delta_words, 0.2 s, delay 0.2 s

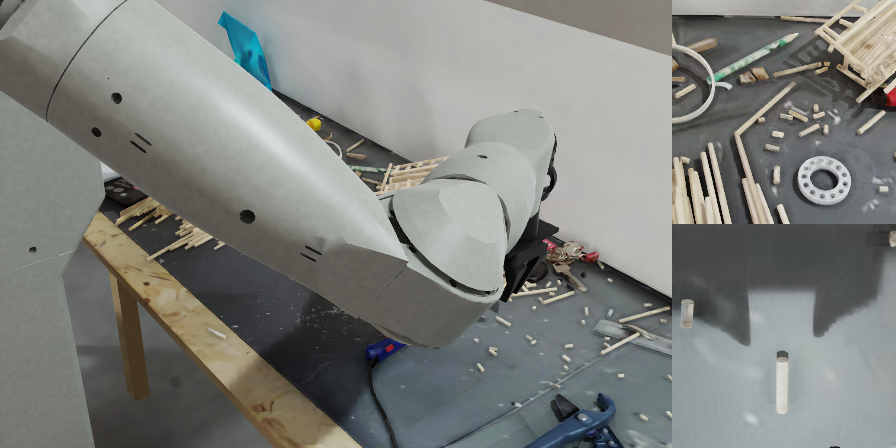R 233 647 959, 0 100 0, 76 0 65, 23. L -176 540 1242, 77 34 53, 57 -1 -82, 89. Camera 703, 0 49 87, 100 0 0

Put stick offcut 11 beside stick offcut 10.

R left 2 down 3 tipaway 0 open 1 L left 1 up 2 away 1 close 1
